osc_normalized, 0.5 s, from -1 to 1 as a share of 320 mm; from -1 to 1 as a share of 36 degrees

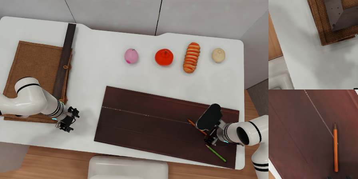R 245 -308 84, 0 0 -100, 80 -60 0, 27. L 236 230 112, -11 -9 -99, 96 -26 -8, 48. Camera 177 -14 971, 24 3 -97, 11 -99 0

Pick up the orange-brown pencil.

[0.000, 0.000, 0.000, 0.000, 0.000, 0.000, 0.14, 0.103, 0.161, 0.039, 0.113, -0.140, 0.263, -0.53]
